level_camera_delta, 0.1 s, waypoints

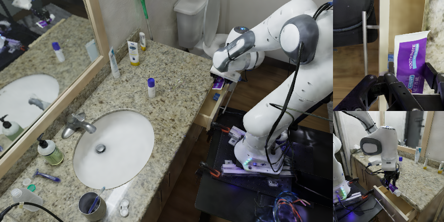R 280 956 862, -9 100 3, -89 -9 44, 48. Camera 1000, 0 81 58, 100 0 0

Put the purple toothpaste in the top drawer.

R502506505502499500460
